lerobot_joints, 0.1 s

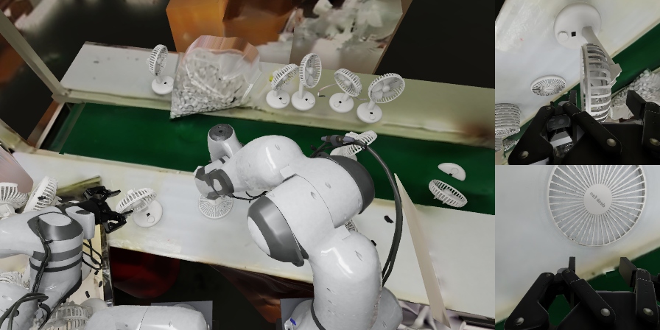R joints 27 26 2 -125 -2 151 69, 489 59 38, 0 0 -100, 64 77 0, 65. L joints -4 -30 49 -163 -33 145 129, 355 378 199, 52 -40 -75, 79 55 26, 72. Camera 26 -1 1052, 47 -1 -88, -3 -100 0
{"right_j1.pos": 26.6, "right_j2.pos": 26.0, "right_j3.pos": 1.9, "right_j4.pos": -124.9, "right_j5.pos": -1.5, "right_j6.pos": 150.6, "right_j7.pos": 68.6, "right_grip.pos": 73, "left_j1.pos": -3.7, "left_j2.pos": -29.9, "left_j3.pos": 49.2, "left_j4.pos": -162.9, "left_j5.pos": -33.3, "left_j6.pos": 144.9, "left_j7.pos": 129.5, "left_grip.pos": 81}

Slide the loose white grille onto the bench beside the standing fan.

{"right_j1.pos": 26.6, "right_j2.pos": 27.4, "right_j3.pos": 1.9, "right_j4.pos": -125.0, "right_j5.pos": -1.5, "right_j6.pos": 152.3, "right_j7.pos": 68.6, "right_grip.pos": 73, "left_j1.pos": 2.3, "left_j2.pos": -32.8, "left_j3.pos": 46.4, "left_j4.pos": -162.6, "left_j5.pos": -29.1, "left_j6.pos": 140.6, "left_j7.pos": 126.3, "left_grip.pos": 81}
